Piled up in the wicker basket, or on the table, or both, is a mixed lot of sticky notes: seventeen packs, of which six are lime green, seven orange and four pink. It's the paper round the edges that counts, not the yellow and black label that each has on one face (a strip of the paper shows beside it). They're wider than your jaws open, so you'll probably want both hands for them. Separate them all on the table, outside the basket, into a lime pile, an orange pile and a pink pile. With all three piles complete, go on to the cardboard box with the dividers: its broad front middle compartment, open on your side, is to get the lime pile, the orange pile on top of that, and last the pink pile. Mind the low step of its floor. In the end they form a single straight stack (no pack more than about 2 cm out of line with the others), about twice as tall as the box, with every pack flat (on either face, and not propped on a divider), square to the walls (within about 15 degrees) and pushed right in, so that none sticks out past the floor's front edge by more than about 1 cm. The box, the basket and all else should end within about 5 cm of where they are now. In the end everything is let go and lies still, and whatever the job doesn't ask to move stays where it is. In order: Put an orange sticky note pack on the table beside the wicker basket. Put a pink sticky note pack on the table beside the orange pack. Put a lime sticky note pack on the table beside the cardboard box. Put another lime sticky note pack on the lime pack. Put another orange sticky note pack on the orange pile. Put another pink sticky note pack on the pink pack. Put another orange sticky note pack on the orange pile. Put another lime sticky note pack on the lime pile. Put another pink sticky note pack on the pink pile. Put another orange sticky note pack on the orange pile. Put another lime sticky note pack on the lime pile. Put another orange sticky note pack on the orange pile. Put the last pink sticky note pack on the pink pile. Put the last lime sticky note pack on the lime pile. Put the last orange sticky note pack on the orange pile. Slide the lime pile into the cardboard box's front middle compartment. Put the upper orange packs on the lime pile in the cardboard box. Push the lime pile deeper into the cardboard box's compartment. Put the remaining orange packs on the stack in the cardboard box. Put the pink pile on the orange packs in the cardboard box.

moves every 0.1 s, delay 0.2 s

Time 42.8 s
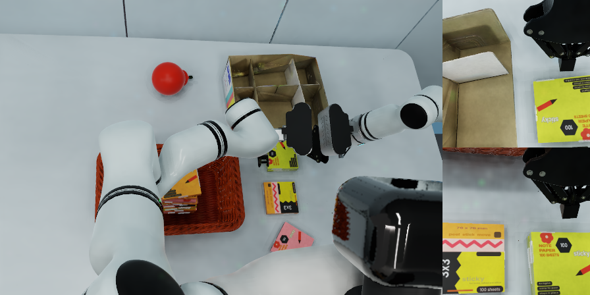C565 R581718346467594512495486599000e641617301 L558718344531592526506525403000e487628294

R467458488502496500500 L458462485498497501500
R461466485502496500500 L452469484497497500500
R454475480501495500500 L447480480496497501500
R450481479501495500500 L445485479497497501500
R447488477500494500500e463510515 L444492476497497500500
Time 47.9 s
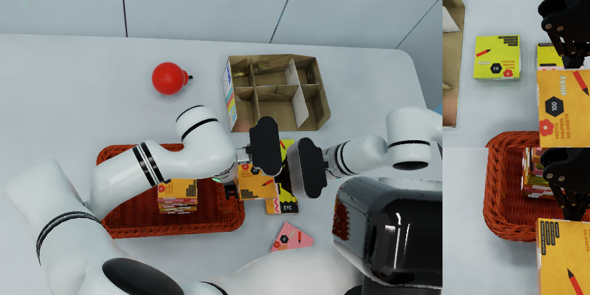C565 R561705320467594511488484598000e638612305 L539706318529595513511510401000e467633281

R521525499500503503500 L541522501501503497500
R515526499500502502500 L535523501501503497500
R507528499 L527525500500502497500e517500505
R502528499499501503500 L522525499500502497500e513499505
R496523498499502503500 L516520500501501497500
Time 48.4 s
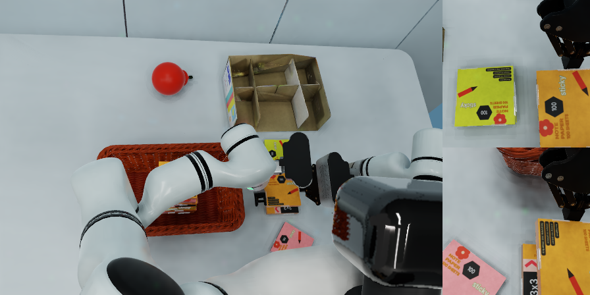C565 R578720320468594513492484598000e648614295 L556721319530595512507510401000e483637284

R493519498500501503500e494517491 L514517500501501497500
R499511499500500502500 L502510499500501499500
R507504499499501500500 L493502497500500500500e491494507
R506500501 L494499499e491493507
R504500501e502501496 L496499503
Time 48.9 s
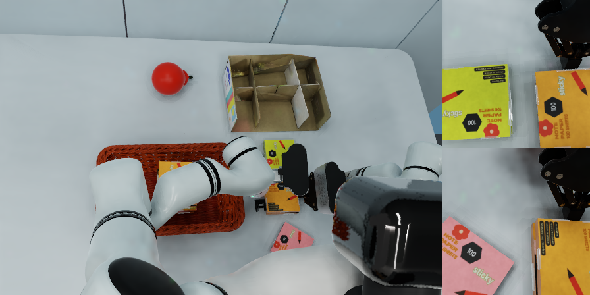C565 R580730320467594512493485599000e647620292 L558731319531594511506510401000e487637284

Re502502495 L501498502
R500501498 L502498500
L502499500
hold
hold
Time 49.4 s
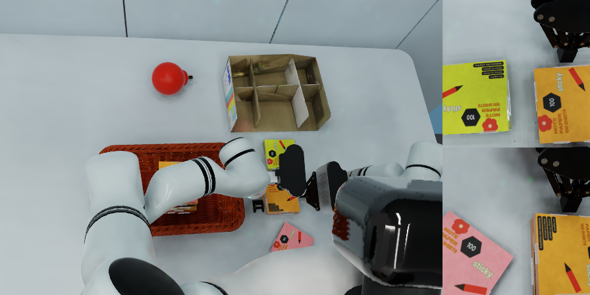C565 R582730320468594512493485599000e648620292 L557730319531594512506511401000e484636286

R500488500 L499488501
R499476500 L498476500
R493461501 L491462501500499500500
R488452502 L483454500
R475452502502497500500 L470454501500499501500
R468457501501496500500 L460459499500498501500
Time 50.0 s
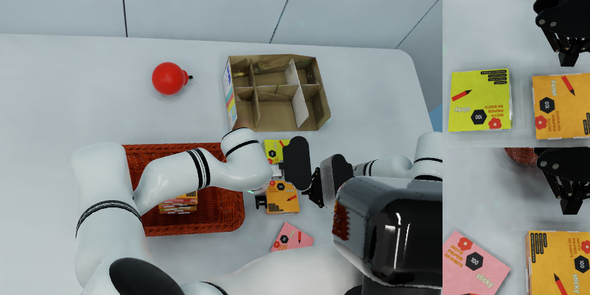C565 R579718320467594512495486599000e649616294 L555718318532594512507510401000e479633287

R456465500501495500500 L449469498500496501500
R449472500501495500500 L444476497500496501500
R443480497501494500500 L439485496500496501500
R441485498501494500500 L439490496500495501500
R440489497500494501500 L437493495499494501500e460488461
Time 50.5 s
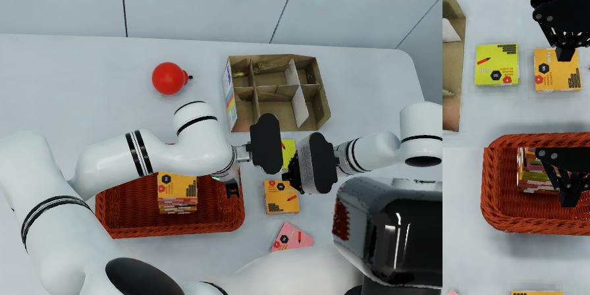C565 R560700320467594511490485598000e638612305 L534699317532594513510511401000e459624284

R440491497500494501500 L439494495500495501500e465487457
R442494497500495500500 L440498492499495501500
R443495496500495500500 L442498492499495500500
R456501496500496500500 L454503494499495500500
R468506496 L465509495499496501500
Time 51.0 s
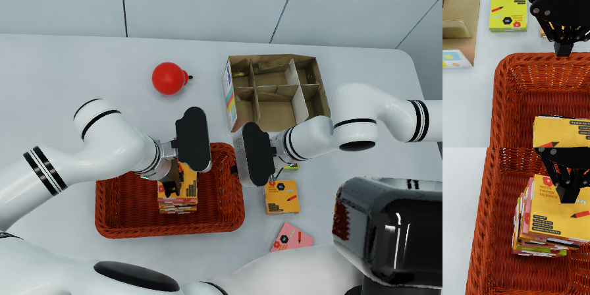C565 R531696321466594509483485597000e613613314 L504695316530594516516511402000e440616267

R484505497 L484506497e498502488
R493500497 L494502499e501504495
hold
hold
hold
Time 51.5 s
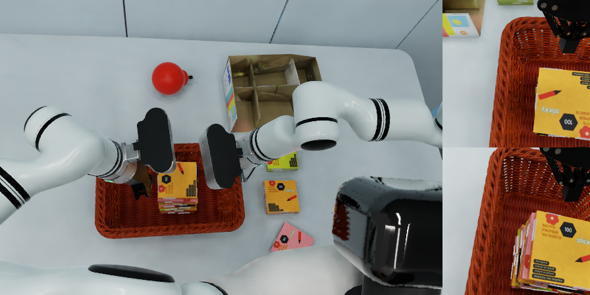C565 R520697320466594508481485597000e601613314 L493697315529594517520511403000e436613258

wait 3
R500500499500502500500 L500500501499503500500
R500500498500504500500 L499500502499505500500
R499500496500506500500 L499499505500507500500
R499501495500509500500 L498500505500509500500
R497507494500508500500 L500506505500508500500
R496513494500506500500 L502512504500506500500
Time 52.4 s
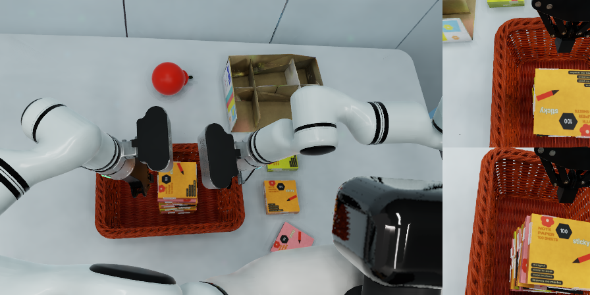C565 R520697319467594511488485598000e600614314 L492697315530594513511510401000e436613260

R496516496500504500500 L505514502500503499500
R496517498 L506515501
R495510499e494498500 L507509501
R494503499e493493503 L508502500
R492498500 L508499501
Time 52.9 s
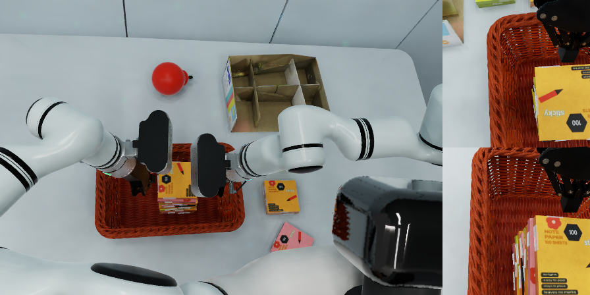C565 R518703318468594513496484599000e597618311 L493703317532594511505510401000e438615263

R494498501 L508498500
R493496499500500502500 L509495500
R492492498 L510492500501502498500
R491484498500500503500e500488506 L510485500501502497500
R490477498500499504500e500484508 L511478500500501496500
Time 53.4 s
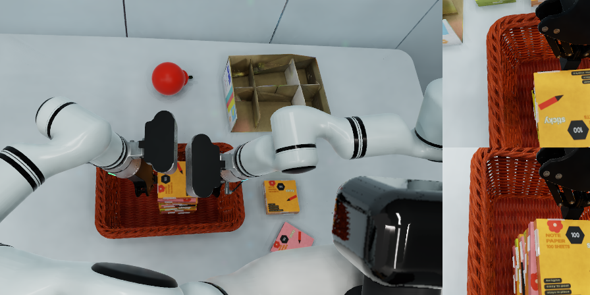C565 R517703318469594514496484599000e594616312 L494703317530595511505510401000e439616264

R490483499500498504500 L511484500500501497500
R491491500500500503500 L511492501501501497500e502503499
R491495498 L511496500501501497500e502505498
R491495498 L511497500
R491495498500499503500 L511497499
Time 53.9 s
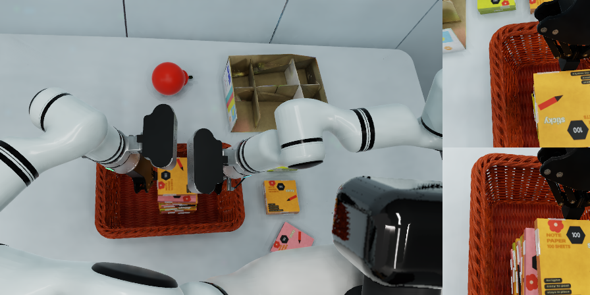C565 R517699318468594514496484599000e595612314 L494698317531594511504510401000e438614264

R491495498500499503500 L511497499
R491495498500500503500 L511497500
R491495498499500503500 L511497500
R491495498500499503500 L511497500
R502497498500499503500 L522498500
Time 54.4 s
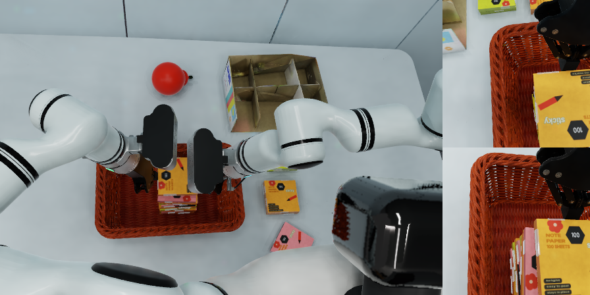C565 R517699318468594514496484599000e595612314 L494698317531594511505510401000e438615264

R513498499500499503500 L533499501
R529500501499500503500 L549499502501502497500
R538501502499500503500 L558500503501501497500
R545502502500501503500 L565501503501502497500
R546502503500501503500 L566500503501503497500
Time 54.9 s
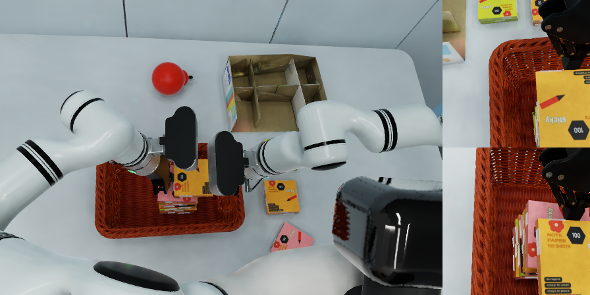C565 R527700318468594513494484599000e605612314 L505700317530595511507509401000e443619269

R547502502499500503500 L567501503502503497500e542526523
R547503503499500503500 L567502503502502497500e546526520
R547507502500501503500 L567505500501501496500
R545510502500501503500 L566508501501502496500
R540516501499500503500 L560514500500502497500
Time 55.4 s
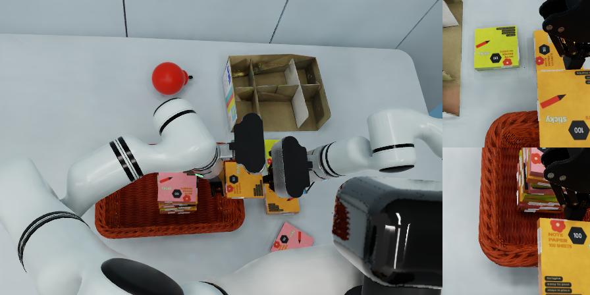C565 R555703319468594513493484599000e631610310 L532704318530595512507510401000e461630281

R535519502499501503500 L555517501501502497500
R525522501499502503500e521508478 L545520500501502496500
R517524500500502503500e513514480 L537521499501501496500
R507527498499502503500 L527524499
R502529497 L522525499e515500503
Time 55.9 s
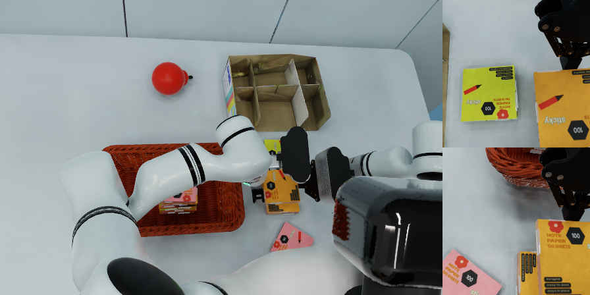C565 R576714321468594513492484598000e647609300 L554715319531594512507510401000e480635285

R496523498499500503500e497520489 L516521499e510497506
R493518497499500503500e497520488 L513515500
R500511496499502502500 L502508500500501499500
R508504497499502500500 L493502498500501501500
R506501500 L494499500
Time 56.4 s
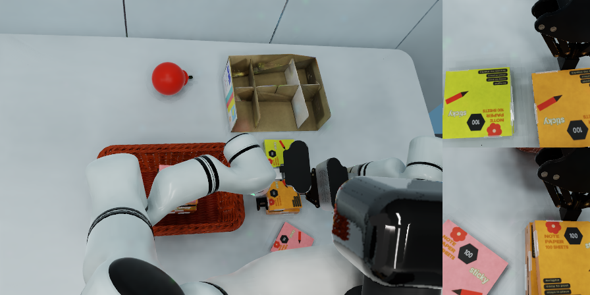C565 R580727321467594513492484598000e647616295 L558728319531594512506510401000e485636285

R504501500 L497500500e496496505
Le497496505
L501498502
L500499501
hold
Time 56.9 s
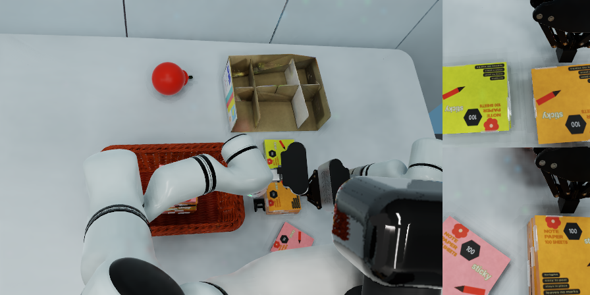C565 R581727321467594512493485599000e648617294 L557728318531595511506510401000e484635286

hold
R500489499 L499488500
R499477499 L498477500
R490464502 L488465501
R483457501 L478458501
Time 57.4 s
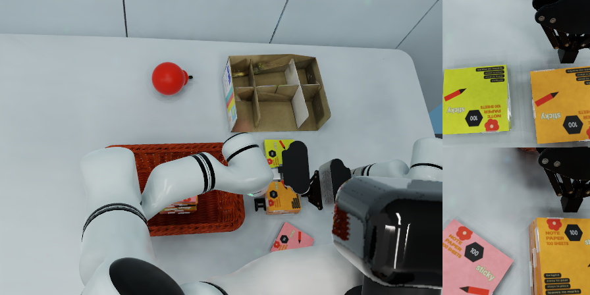C565 R581725320467594512494485599000e648615295 L557724318531594511506510401000e482634287

R469458500e492494512 L464462502
R462464499e481502517 L454468501
R451474496 L445476500
R446480496501499501500 L443482499
R443484495 L440489498
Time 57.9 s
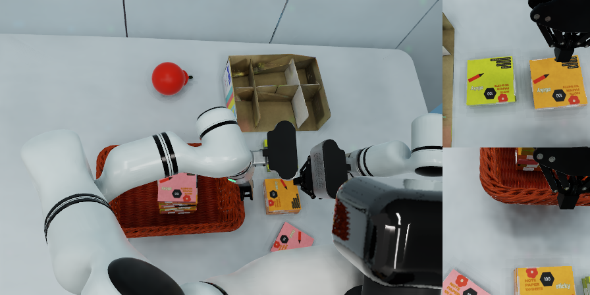C565 R568706320468594513495485599000e644612301 L543705318532594511505510401000e466627287

R442488494 L440491498500499500500
R442491495 L440493498e463485466
R442492495 L440495498499499501500e469486465
R443494494500499500500 L443498496
R445496493 L443499496
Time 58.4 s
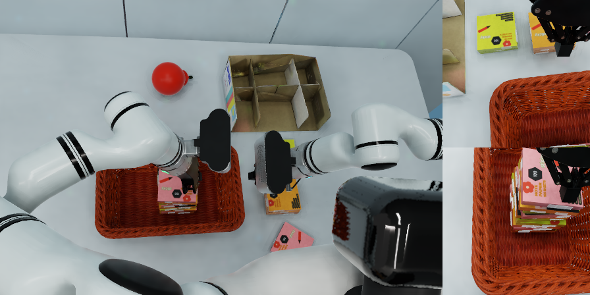C565 R541699320468594514496484599000e621617310 L514699318532594512503512401000e445618275

R457501493 L456503497
R469506494 L468508498
R485505496 L485505499
R494501497 L495501500
hold
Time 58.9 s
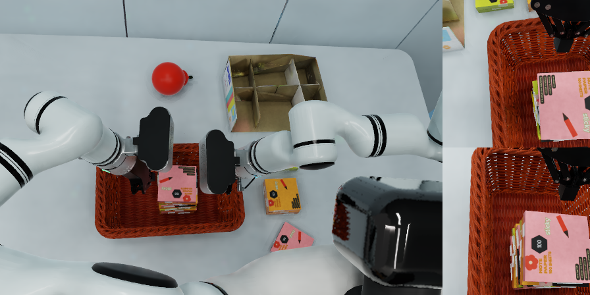C565 R521700318468594514495484599000e600618312 L492700317531594511503510401000e437612264

Le501504498
Le501504498
hold
hold
hold
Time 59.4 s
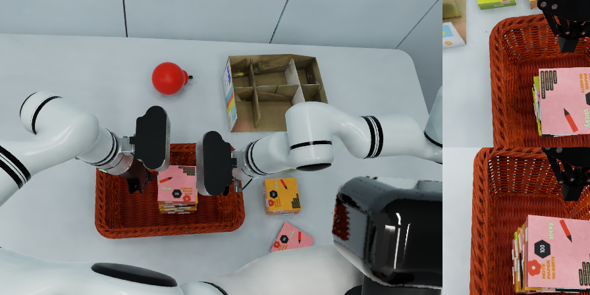C565 R520700318468594514495484599000e599618311 L492700317531594511504510401000e437613263

hold
R499501499497501500500 L500502499
R499502498494502500500 L500502499500501500500
R499503497491502500500 L501503499
R499504497490501500500 L502505499500501500500
R499506498490502500500 L502506499
R499508497490502499500 L502507499500501500500
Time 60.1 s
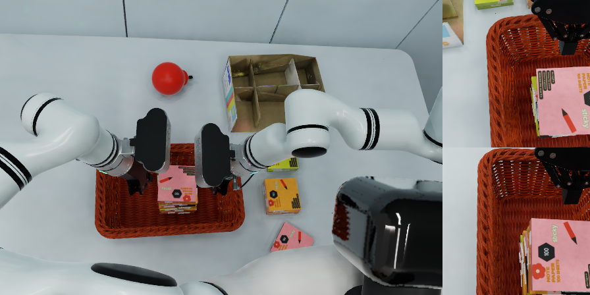C565 R519701317468594505496494600000e599618311 L492701316531594511503510401000e437613263

R498512497493501499500e493497501 L503512499
R496515498497501500500e492498500 L504516500
R494508499 L506510500
R493501499 L507502500
R492499498 L507499501
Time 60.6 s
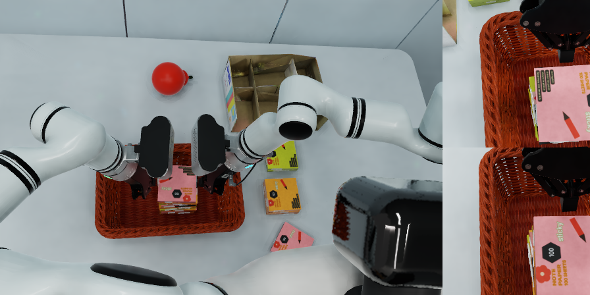C565 R518706316468595495498505600000e596617311 L494706316531594510502510401000e439616263

R493499499 L507498500
R493495498 L508495500500501498500
R492492498499500503500 L509493500500501497500
R490484498499500504500e502488507 L509485501500500497500
R490477498500500504500e503484509 L510478501500500497500
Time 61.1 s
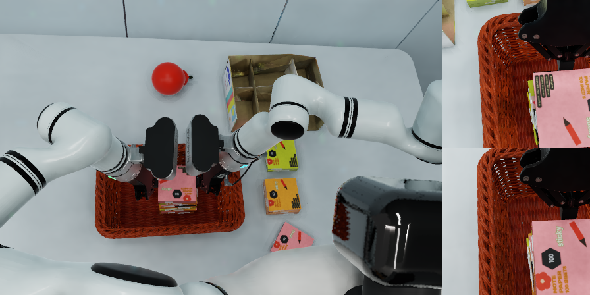C565 R517706316470595495498505600000e593616311 L495706316531595510502510401000e439617263

R490482501501499504500 L510484502501501497500
R491491499500499503500 L510493501501501497500
R491494498 L510496500500501497500
R490494498 L510496500
R490495498500500503500 L510496501
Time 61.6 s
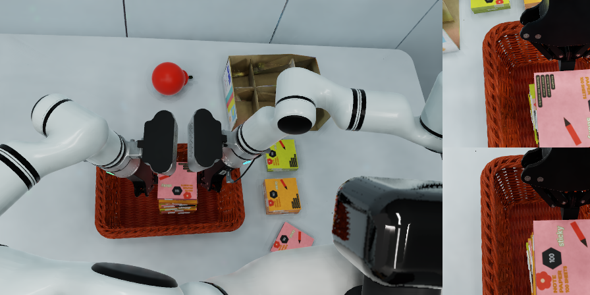C565 R517701316469595495498505600000e595613313 L495701316531594510502510401000e438614264

R490495498500500503500 L510496500
R490495498499500503500 L510496500e502505498
R490495498499500503500 L510496500e502505498
R491495497500500503500 L511497500
R491495497500500503500 L510497500
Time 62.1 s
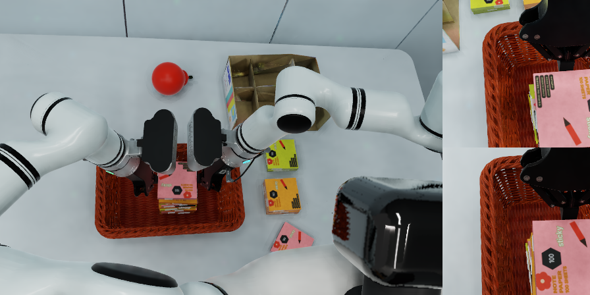C565 R517701317469595495499505600000e595613314 L495701316531594510502510400000e438615264

R501496493500502503500 L521498497501503497500
R512497489499505503500 L532499494501505497500
R527499484499507503500 L547500490500509497500
R536500481500509503500 L556500489500512497500
R541501479500510503500 L562500487501513497500
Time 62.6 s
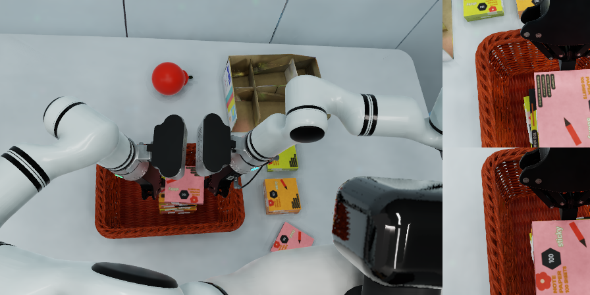C565 R522702313468595496505505600000e601614313 L500702314531595508498510400000e441618266

R543501479500511503500 L564500486501513497500e530523521
R544501479501511503500 L565500485501514496500e534524522
R544501480501511503500 L566500484500513496500
R543503480500511503500 L565501483499513496500
R543504481500511502500 L565503483500513497500
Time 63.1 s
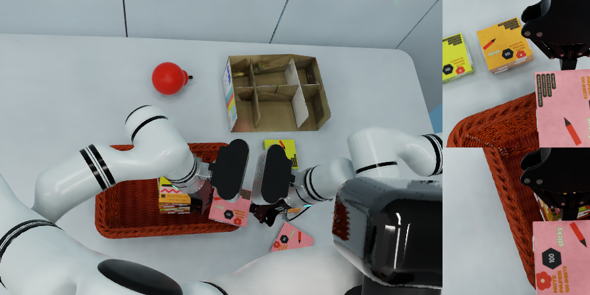C565 R547704302468595503525505597000e625619307 L526705307532595502477510403000e454626276

R542509481501512502500 L564507483500513497500
R541513482501512503500 L563511482500513496500
R533516484500510503500 L556514483499511496500e542512506
R527518487500508502500e529503446 L549516484499509497500
R518520492501506502500e519505451 L539519487499506497500
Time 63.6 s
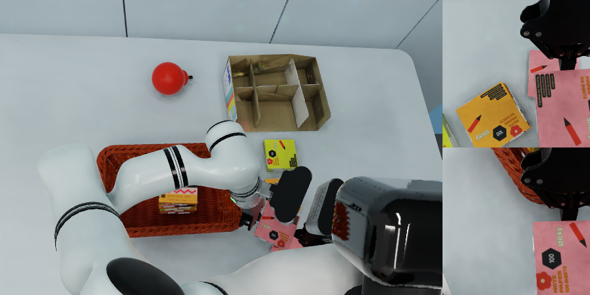C565 R572711291469595510543505590000e648623288 L551711300532595495457510410000e474632286

R513522492500507503500 L534519488499506496500
R506523496501504503500 L527520490499504497500e518500504
R503524498501502503500 L523521491499503497500e516498504
R496520500501501503500e496510480 L517518493499502497500
R493516501e494512481 L513515493499500497500
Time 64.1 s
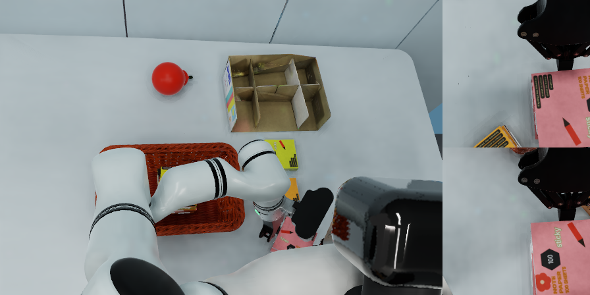C565 R583724286471595513552505586000e656624269 L564724297532595492449510415000e487635287

R497509495499502502500 L504509498499500498500
R504502492499501501500 L496503504500500500500e496492509
R504499495 L496500504e496492510
R503500497 L497499505
hold
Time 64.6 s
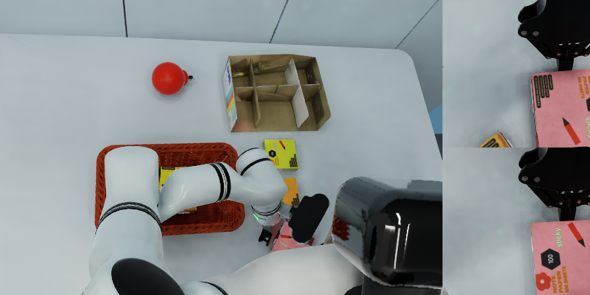C565 R585730285470594513552505585000e655627262 L565730297532594491448510415000e489635287

hold
hold
R499487499 L499486501
R497474500499499500500 L497474501
R487462507499496500500 L484463506501497500500
R479455513500494499500e495500526 L471456509501494500500
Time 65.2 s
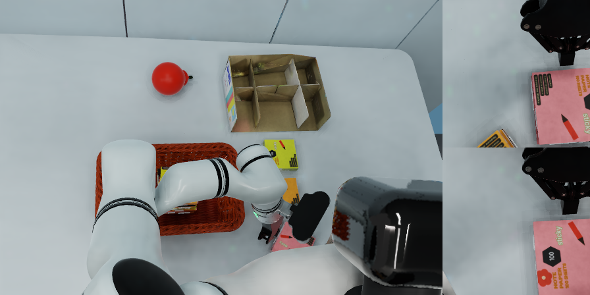C565 R584727284470595512552506585000e655626264 L564726297533594491448510415000e486633289

R464458519501491500500e480510538 L455462514501491501500
R454466518500489501500 L445470516500489501500
R447474523501487502500 L439480517500487502500
R444480525501486501500 L437485516500486502500
R444486525500486500500 L436490515499486501500
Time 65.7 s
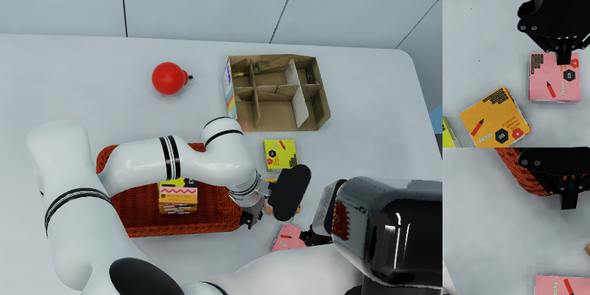C565 R570708292469595508540506591000e647627281 L547707302534594496460511409000e467625289

R441488525500485501500 L436493515499486501500
R442491525500486500500 L436495514500485501500e463488462
R441492525500486500500 L437495513500486501500e469490460
R441493523500486501500 L437498510499486501500
R443495523500488501500 L439499511499485500500
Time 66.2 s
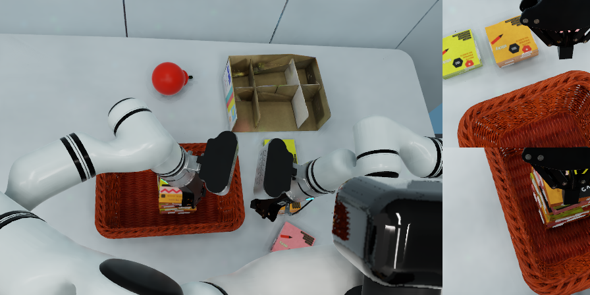C565 R542702306468595500516506598000e622625304 L516701311534594505482511402000e445617276

R456501517500491500500 L452504509499488500500
R467505511500493500500 L465508506499491501500
R483504503499496500500 L484505502499496500500
R493500499 L494502501
R499500498
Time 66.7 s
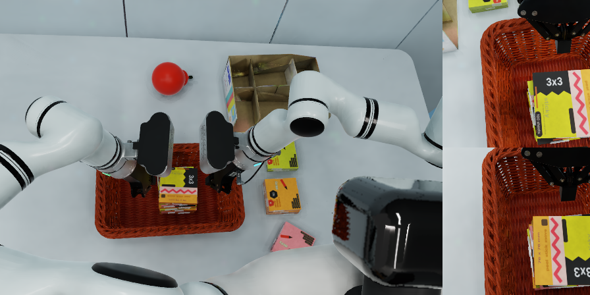C565 R521702316468595495498505600000e600620310 L493702316532594510501510401000e437612264

hold
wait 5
R499506500500501500500 L503506500
R498513499 L506513500
R498517498 L507516499
R497516498 L507515500
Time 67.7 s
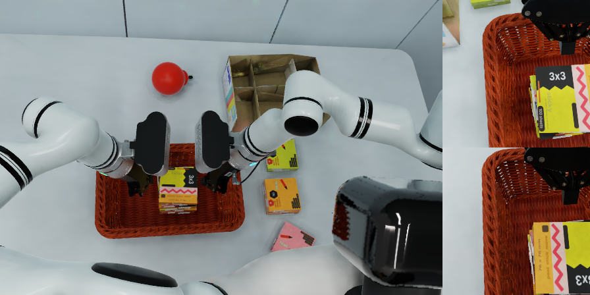C565 R519704316468595494498506600000e598620310 L492704316532594510501510401000e437613263

R495509499e494497501 L507509500
R494503499e493492504 L508502499
R493498502 L508499500
R494498503 L508498500
R493495501501501501500 L509496499500502499500
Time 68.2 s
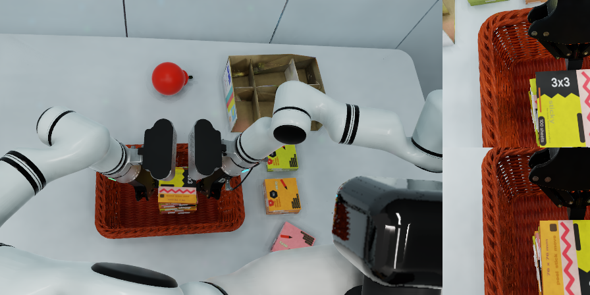C565 R517709315468595494499506600000e595620309 L495709316532594510502510401000e439616264

R492492499 L510493499500502498500
R491485499500499503500 L510485499500501497500
R490478501500500504500e504485510 L511478500501501496500
R491483501500500504500e503487508 L511484500501501497500
R490490502501499504500 L510493498
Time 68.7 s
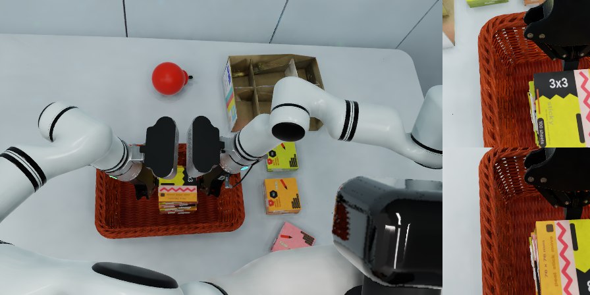C565 R517706315470595494500506600000e594618310 L495705316531594510501510401000e439615265

R490494500501500504500 L510497498
R490495500501500503500 L510497498
R490495500500500503500 L510497498
R490495500500500503500 L510497498
R490495499500500504500 L510497498
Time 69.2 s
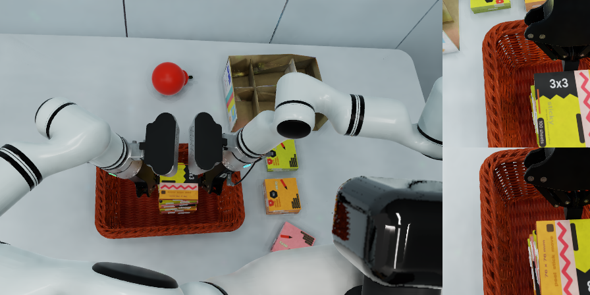C565 R518704316469595495500505600000e595615312 L495703316532594511502511401000e438614265

R490495499500500504500 L510497498
R500496500500499503500 L521498499
R511497501500499503500 L532499500
R528499503500500503500 L548499501500501497500
R538499504500499503500 L558499502501501497500
